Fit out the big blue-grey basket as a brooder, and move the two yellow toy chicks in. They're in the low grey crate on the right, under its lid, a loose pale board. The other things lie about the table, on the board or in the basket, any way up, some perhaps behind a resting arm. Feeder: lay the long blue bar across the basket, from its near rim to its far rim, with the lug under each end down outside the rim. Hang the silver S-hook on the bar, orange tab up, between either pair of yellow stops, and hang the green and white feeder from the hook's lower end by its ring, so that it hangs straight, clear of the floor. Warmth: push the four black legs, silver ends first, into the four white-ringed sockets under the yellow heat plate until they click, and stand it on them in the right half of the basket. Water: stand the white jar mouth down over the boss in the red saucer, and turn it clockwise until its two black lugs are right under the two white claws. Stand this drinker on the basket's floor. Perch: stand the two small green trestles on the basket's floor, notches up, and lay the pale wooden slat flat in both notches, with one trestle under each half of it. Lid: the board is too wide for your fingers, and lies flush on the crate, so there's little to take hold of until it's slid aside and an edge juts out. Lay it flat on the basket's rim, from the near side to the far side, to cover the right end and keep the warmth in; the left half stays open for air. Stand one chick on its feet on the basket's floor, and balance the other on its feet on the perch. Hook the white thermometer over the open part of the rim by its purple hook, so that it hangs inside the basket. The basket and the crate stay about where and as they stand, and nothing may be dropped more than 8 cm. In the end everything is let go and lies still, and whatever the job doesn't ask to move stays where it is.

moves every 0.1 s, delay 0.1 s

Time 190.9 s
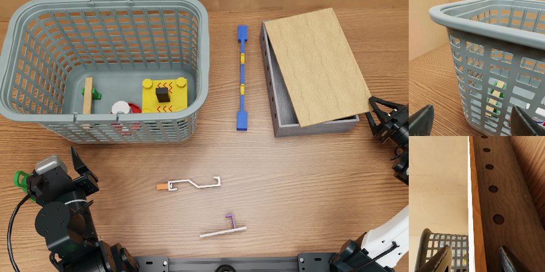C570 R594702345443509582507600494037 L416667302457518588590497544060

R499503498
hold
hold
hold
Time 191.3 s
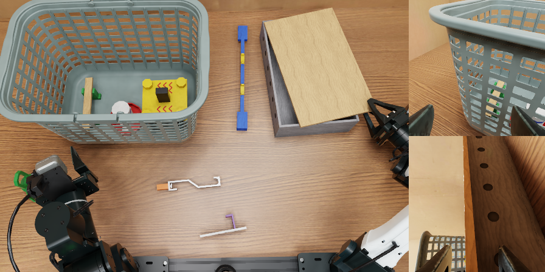C570 R593703344444510582505600492037 L416667302457518588590497544060

R500499500501499500463
R500499500501499500463
R500499500500499500487
R500504499499500501492
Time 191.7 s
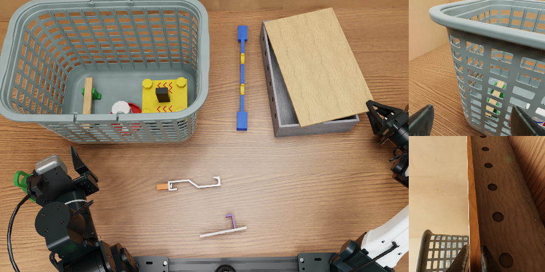C570 R593702344444509582505600493008 L416667302457518588590497544060

R500503500500500500492
R500503500499500500492
R500503500
R500503500
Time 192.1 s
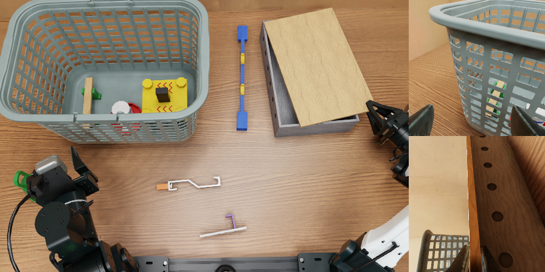C570 R593702344444509582505600493008 L416667302457518588590497544060

hold
hold
hold
R500495500
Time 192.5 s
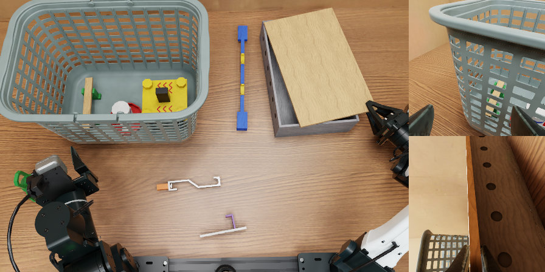C570 R593702344443509582505600493008 L416667302457518588590497544060

R499488499502500500492
R499477499
R499467498503500502492
R499451498504500502492
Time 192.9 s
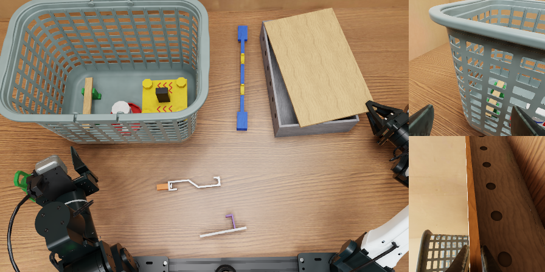C570 R593701344443509582505600492008 L416667302457518588590497544060

R499442498504500503492
R501428501506499501493
R503419503508499500494
R502411502510498498494
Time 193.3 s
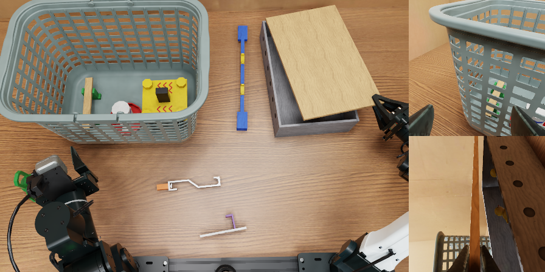C570 R593690344444508583500600491007 L416667302457518588590497544060

R501406501510498498494
R493411495509499498494
R485418490509501497494
R474426483508502497494
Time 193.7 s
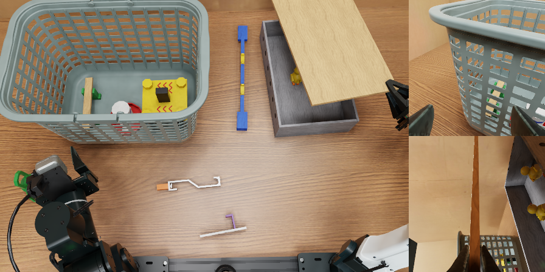C570 R593672344445505583497600492007 L416667302457518588590497544060

R465434478508504497494
R458444472507505497494
R456449470508507497494
R456451470508509496494
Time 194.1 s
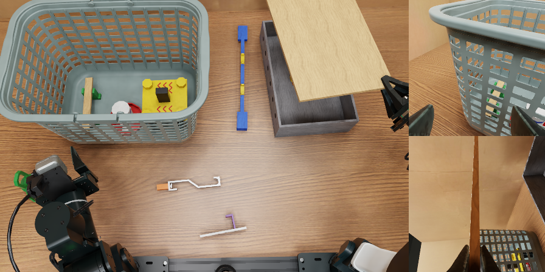C570 R581658337448506585498600492007 L416667302457518588590497544060

R457451470509510496494
R460448471511511496494
R462446472512512496494
R469448473512512498494
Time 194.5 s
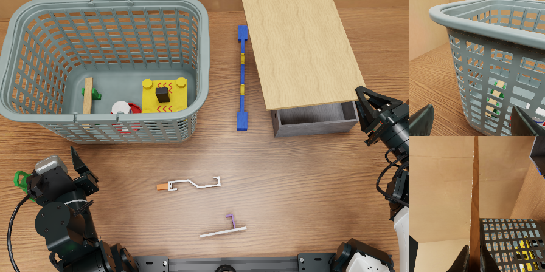C570 R563651327453509588500599490007 L416667302457518588590497544060

R476449475512513499494
R488453482512512500494
R497454487512512501494
R504453492514510502494
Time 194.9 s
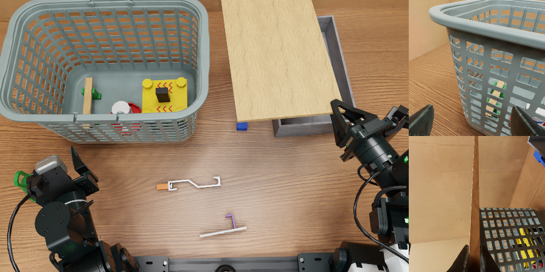C570 R552649321457514589503599486007 L416667302457518588590497544060

R505450493515507503494
R505448494516505503494
R502448492516502503494
R500448491516500503494
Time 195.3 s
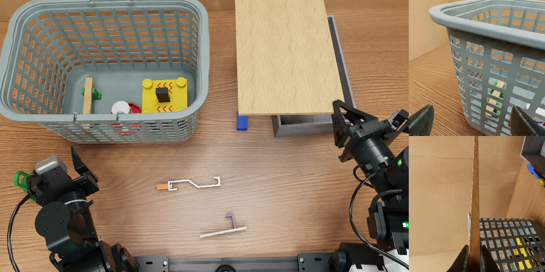C570 R554650321465516592503599485007 L416667302457518588590497544060

R498448491516500503494
R498453492515499503494
R499467494510499503494
R499487497504500502494
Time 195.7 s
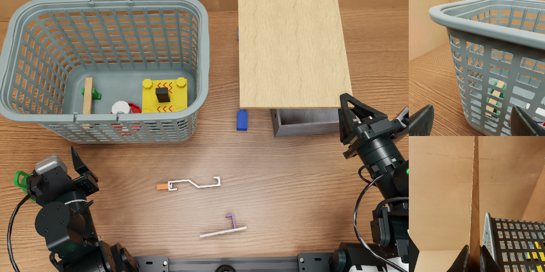C570 R553638319465503594502600498007 L416667302457518588590497544060

R499502500
R500506502
R500506502
R500506502
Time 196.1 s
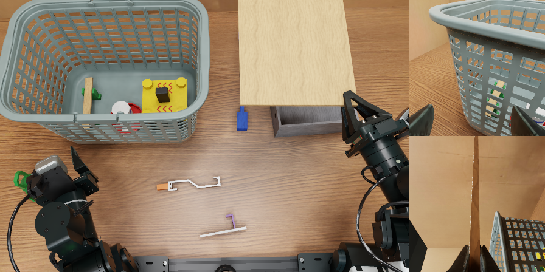C570 R553636319464500593500600500007 L416667302457518588590497544060

R495506503
R490506503
R479507505
R472507507498502500494
R463508506498504499494
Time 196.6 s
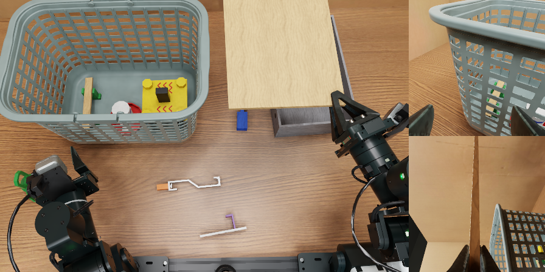C570 R544636319458500591500600500007 L416667302457518588590497544060

R460507506498507499494
R458503505500509499494
R460500506500512500494
R460498506500513500494
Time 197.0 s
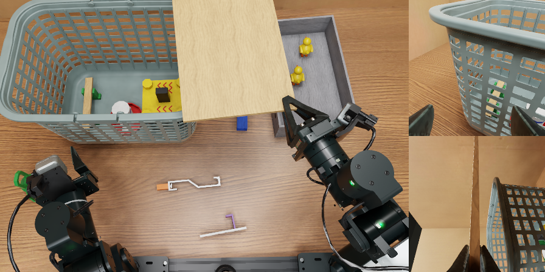C570 R522640318453503588501600497007 L416667302457518588590497544060

R460494506501513500494
R459490506502512501494
R457489505502511501494
R459494505502510501494
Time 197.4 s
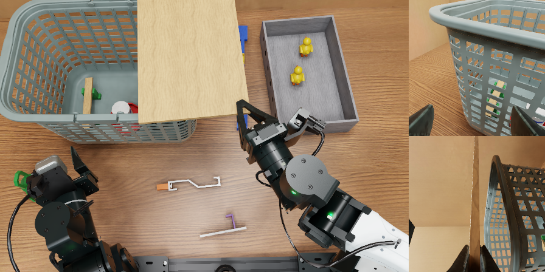C570 R505641318456503590502600497007 L416667302457518588590497544060

R461499503502508500494
R473512503501507499494
R481522503500506497494
R493527503499506496494
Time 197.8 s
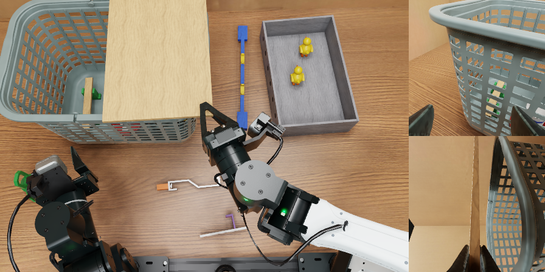C570 R490643318459502591501600499007 L416667302457518588590497544060

R499530502499505496494
R504528501500504497494
R506532500499503496494
R506531500499502494494
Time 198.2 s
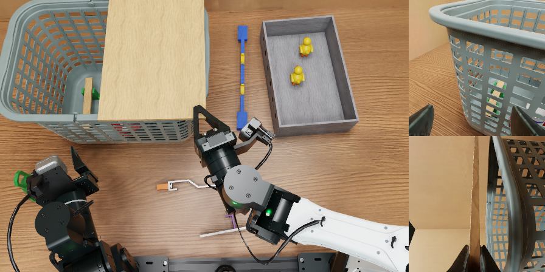C570 R488647318462499592498600500007 L416667302457518588590497544060

R505526500499501495494
R504517500499501496494
R504513500499501496494
R504513500499501496494
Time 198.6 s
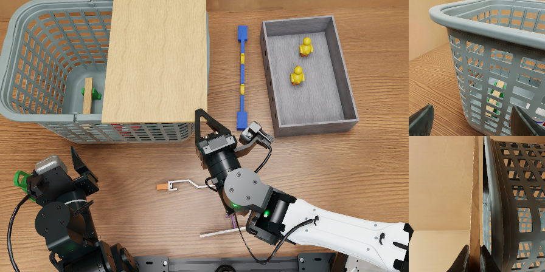C570 R489650318462499593498600500007 L416667302457518588590497544060

R504513500499501496494
R504513500499501496494
R504513500499501495494
R504513500499501495494
R503512500499501496494
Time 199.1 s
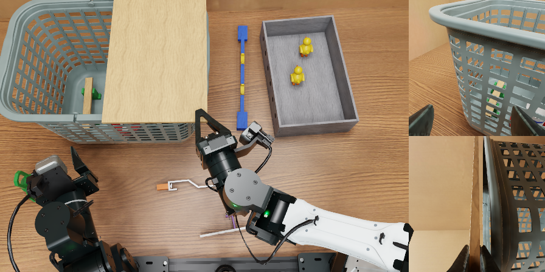C570 R489651318462499593498600500007 L416667302457518588590497544060

R502509500499501496494
R501505501
R501502500
R501502500
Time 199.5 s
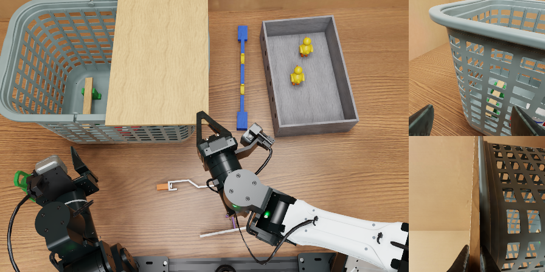C570 R489653318463501593500600499007 L416667302457518588590497544060

hold
hold
R501501500500500500531
R501501500500500500531
R501502500500500499520
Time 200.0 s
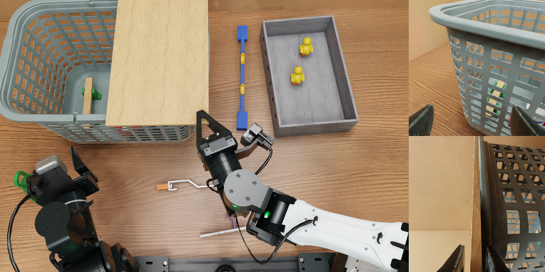C570 R489653318463501593500600499026 L416667302457518588590497544060

R500502500
R500502500
R500502500
R503500494
R506498488500500500500
R512499477
R516502469500501499500
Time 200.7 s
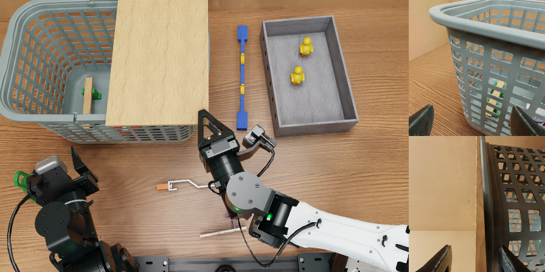C570 R490652316463500593500600500036 L416667302457518588590497544060

R526509479500504492500
R535514493500507486500
R541522514500510476500
R543528528500511469500
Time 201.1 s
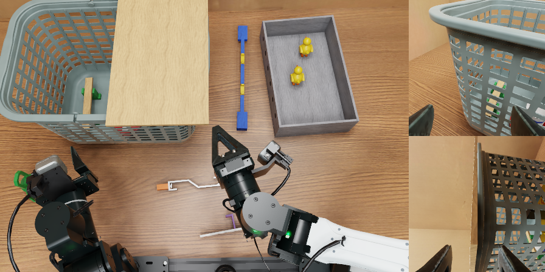C570 R498654310465503594508600499036 L416667302457518588590497544060

R543533540499510462500
R538535543496507457500
R535534542493502455527
R533533542491498453527
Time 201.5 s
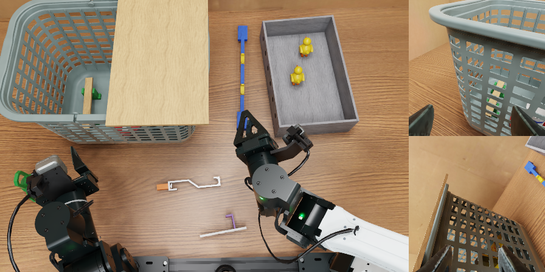C570 R517668324487521597552585489050 L416667302457518588590497544060

R531526542489493455514
R530522542488489456500
R529524542485484459500
R529527542483481460500
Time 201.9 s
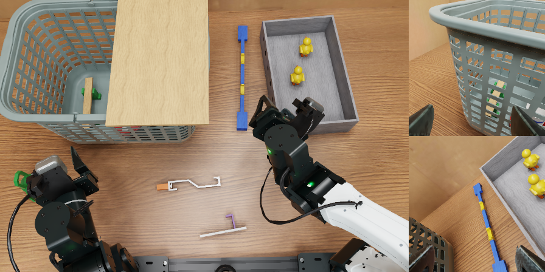C570 R531678335499539592582553479063 L416667302457518588590497544060

R530529542482479467500
R531530542483479472500
R531533542484479478500
R529537541484479482500
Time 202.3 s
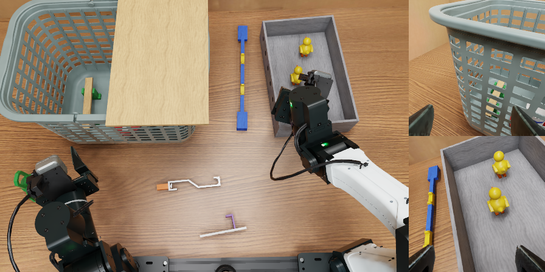C570 R546691348505558581597517482063 L416667302457518588590497544060

R519538538487480487500
R509537535490482491500
R500528527494486495500
R496520521498490498500
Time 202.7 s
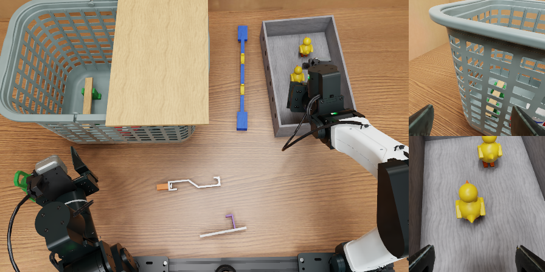C570 R555705357503570571600500495063 L416667302457518588590497544060

R495507515501494500500
R497501512501497501500
R498498511
R499497511
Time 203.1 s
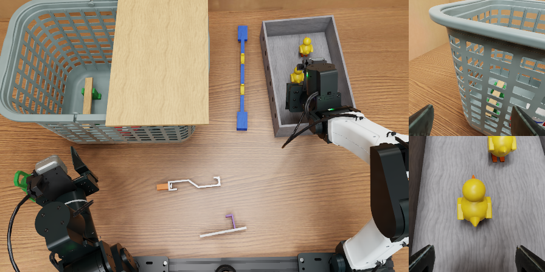C570 R554709359500572570600498502063 L416667302457518588590497544060

R499499509
R499499509
R500500507
R500499504
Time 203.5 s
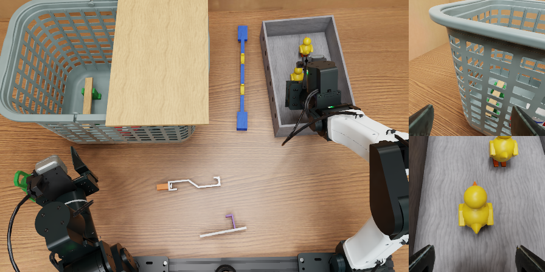C570 R554709361500571570600498502063 L416667302457518588590497544060

R500499502
hold
hold
hold
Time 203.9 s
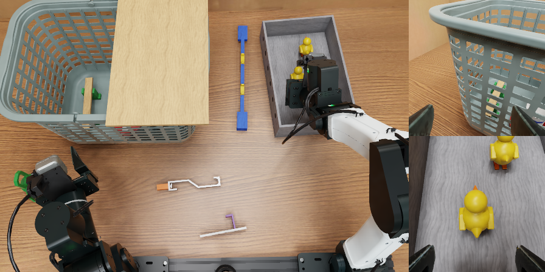C570 R554708361499571570600499503063 L416667302457518588590497544060

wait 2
R500504505
R500508509500499500500
R501515515500498500500
R501519518
